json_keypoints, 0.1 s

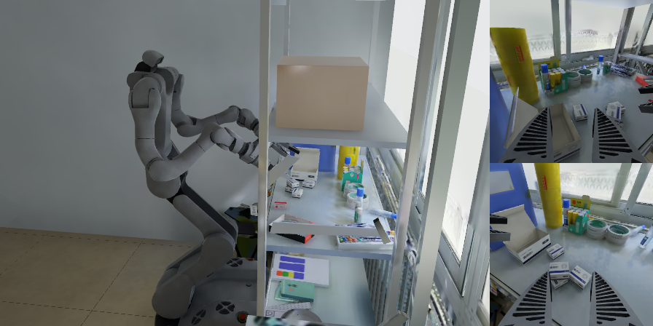R 320 -46 108, 74 33 -59, 42 -91 1, 74. L 359 164 137, 76 -51 -41, -56 -83 0, 78. Base. Camera 307 -1879 828, -8 94 -34, 100 9 0
{"right": {"points": [231.1, -85.3, 179.1, 300.0, -2.9, 107.9, 339.0, -88.2, 108.7]}, "left": {"points": [268.1, 224.5, 186.2, 331.5, 122.8, 136.8, 386.3, 204.2, 137.0]}, "base": [0.0, 0.0, 0.000]}

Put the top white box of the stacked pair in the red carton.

{"right": {"points": [229.1, -73.9, 179.4, 294.7, 11.8, 108.7, 337.0, -73.2, 108.6]}, "left": {"points": [268.1, 224.2, 186.3, 331.2, 122.0, 136.8, 386.8, 204.8, 137.1]}, "base": [-0.2, -0.1, 0.000]}
